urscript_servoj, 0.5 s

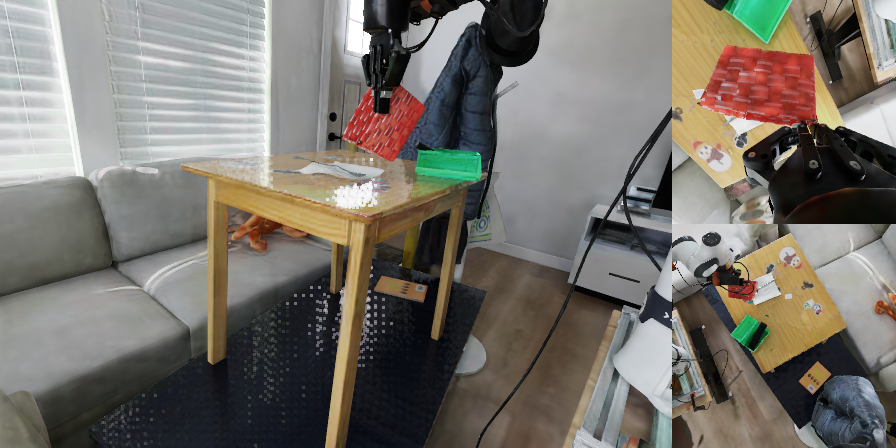R joints -5 -9 25 -112 0 102 -44, 479 173 151, -1 -8 -100, -90 43 -3, 11. Camera 79 701 146, 64 -70 -32, -72 -69 7
servoj([-0.0817, -0.1544, 0.4351, -1.9512, -0.0074, 1.7828, -0.7623])
rq_move(223)

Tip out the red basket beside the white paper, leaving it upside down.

servoj([-0.0376, -0.3404, 0.4597, -2.1942, 0.0221, 1.7993, -0.6614])
rq_move(255)
